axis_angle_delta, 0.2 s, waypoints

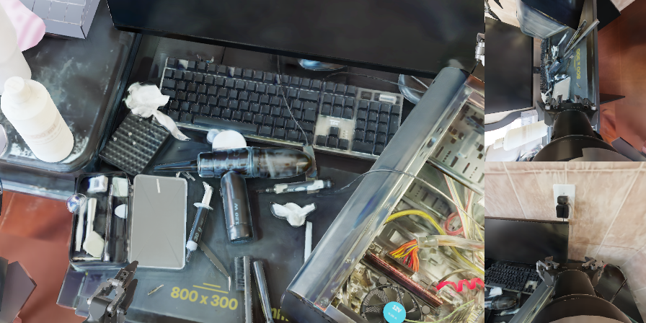R 653 -216 290, 78 11 -61, 15 -99 1, 102. L 278 263 40, 84 -15 -53, -53 1 -85, 39. Camera 98 54 975, 40 8 -91, 20 -98 0

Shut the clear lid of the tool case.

left position: 0.4 -0.3 -0.4; rotation: -0.89 0.21 0.41 0.2; gripper: 3.8
